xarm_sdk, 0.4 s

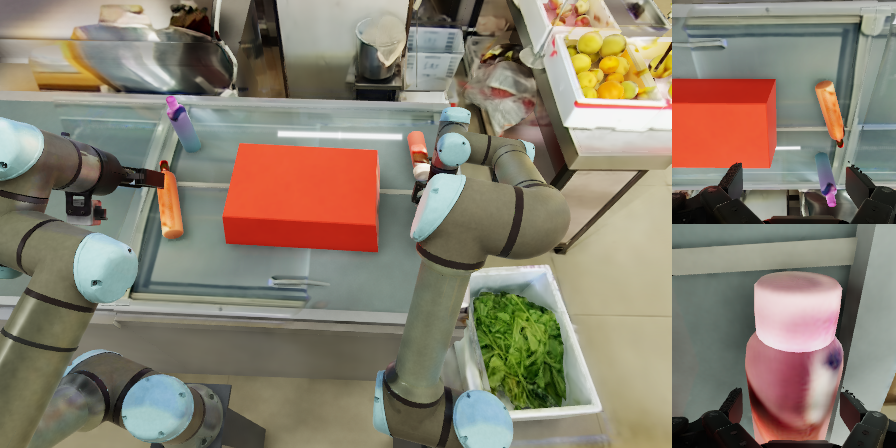R 586 -304 35, -41 3 -91, -7 -100 0, 85. L 372 366 439, 51 -2 -86, 3 100 -1, 87. Camera -90 -43 1056, 53 3 -85, 5 -100 0
right.set_servo_cartesian([585.6, -304.1, 34.9, -179.7, 24.4, -4.0])
right.set_gripper_position(825)
left.set_servo_cartesian([372.2, 365.6, 438.9, -179.4, 30.7, 178.8])
left.set_gripper_position(848)

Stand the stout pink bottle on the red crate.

right.set_servo_cartesian([579.7, -304.5, 21.9, -179.7, 24.4, -4.0])
right.set_gripper_position(432)
